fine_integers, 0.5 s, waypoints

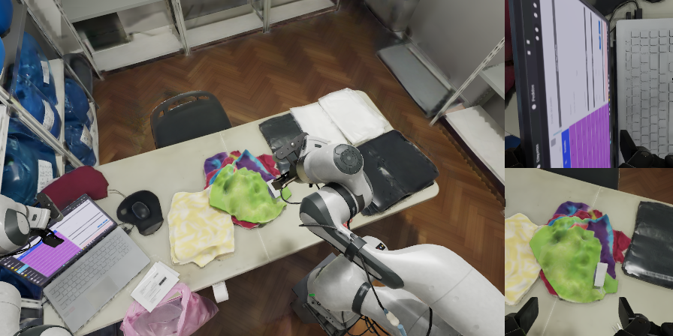R 348 -370 393, 46 -1 -89, 1 -100 2, 89. L 769 390 171, 4 -2 -100, -99 -14 -4, 89. Camera 65 -8 1217, 39 -31 -87, -62 -79 0
34829,-36972,39348,30338,173,7477,8920,76923,38964,17144,-23600,20544,-756,8879

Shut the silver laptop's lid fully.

34829,-36973,39350,30337,173,7478,8920,65001,37534,19359,-24099,20407,134,8861
